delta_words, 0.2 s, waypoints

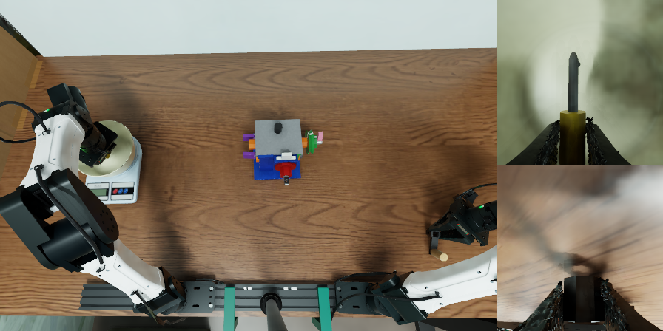R 462 775 92, -46 87 -16, 68 24 -69, 24. L -427 703 295, -25 96 10, 50 4 86, 13. Camera 799, -4 94 34, 100 4 0

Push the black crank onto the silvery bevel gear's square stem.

R right 0 close 24 L left 6 up 31 away 10 tipaway 4 tipleft 2 close 13
